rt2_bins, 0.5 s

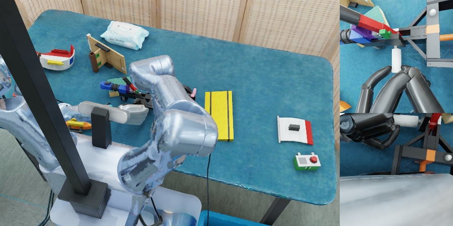R 371 -44 47, -6 51 -86, 99 16 2, 4, tips -3 101 103, -23 106 135, -25 80 84, -39 82 69, -57 80 62. L 360 49 45, 56 33 -76, 8 -94 -34, 15, tips 23 95 109, 55 109 137, 46 80 85, 53 84 62, 67 80 48. Camera -353 -277 1058, 57 15 -80, 27 -96 1

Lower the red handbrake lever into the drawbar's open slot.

0 128 128 128 128 128 128 255 128 128 128 128 128 128 128 128 128 128 128 128 128 128 128 130 128 128 97 128 127 255 128 128 128 128 128 128 128 128 128 128 128 128 128 128 128
